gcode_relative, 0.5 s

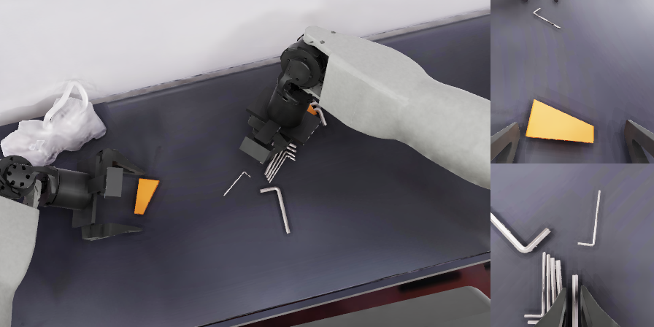R 467 -35 17, -38 34 -86, 71 71 -3, 12. L 432 189 19, -20 -77 -61, -97 24 1, 89. Camera 165 67 1258, 23 -5 -97, -21 -98 0

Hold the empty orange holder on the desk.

T1 G91 G1 X-0.5 Y0.2 Z-5.8
T2 G91 G1 X-1.3 Y-3.0 Z-4.5 A0.0 B-0.1 C-0.2 S88.9
